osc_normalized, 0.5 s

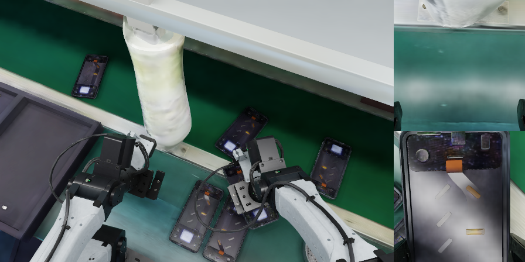R 276 -9 48, 20 19 -96, 72 -69 1, 80. L 202 259 72, 53 5 -85, 7 -100 -2, 98. Camera -17 3 825, 45 21 -87, 42 -91 0

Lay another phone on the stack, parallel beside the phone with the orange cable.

[-0.407, 0.127, 0.015, 0.002, 0.009, 0.532, -0.32, 0.136, 0.415, 0.039, 0.008, -0.049, 0.138, -1.00]
